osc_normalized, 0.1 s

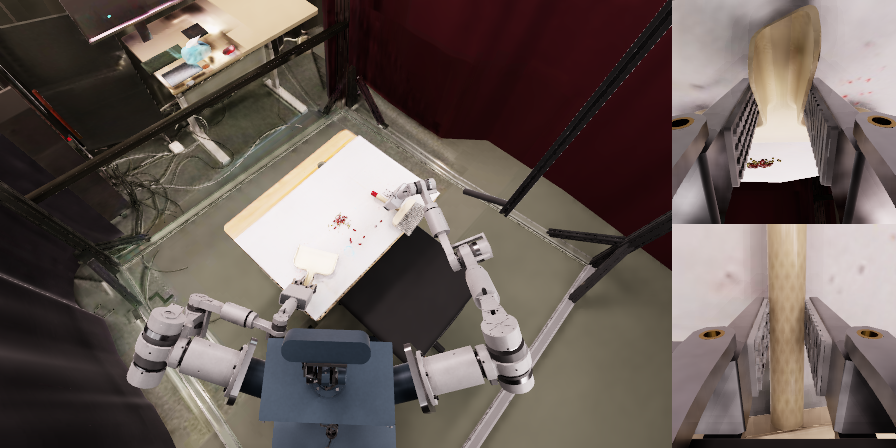R 711 -215 37, 39 11 -91, 78 -57 26, 19. L 345 118 27, 64 -15 -75, 24 97 1, 25. Camera -102 -26 1373, 46 3 -89, 3 -100 -1

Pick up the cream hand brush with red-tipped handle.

[-0.002, 0.001, 0.034, 0.000, 0.000, 0.000, 0.99, 0.000, 0.000, 0.000, 0.000, 0.000, 0.000, 1.00]
